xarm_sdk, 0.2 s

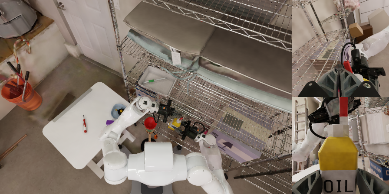R 305 -142 185, 42 88 22, 91 -40 -10, 46. L 325 -161 296, -16 -93 -34, -92 27 -29, 0. Camera -100 42 1297, 49 1 -87, 1 -100 -1
right.set_servo_cartesian([305.1, -141.8, 185.0, -25.4, -75.9, -89.2])
right.set_gripper_position(446)
left.set_servo_cartesian([325.3, -160.7, 295.8, -139.6, -63.4, -143.5])
left.set_gripper_position(0)

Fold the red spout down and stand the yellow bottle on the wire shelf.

right.set_servo_cartesian([305.0, -141.6, 185.0, -25.5, -75.9, -89.1])
right.set_gripper_position(0)
left.set_servo_cartesian([323.2, -171.8, 292.8, -139.6, -63.3, -143.5])
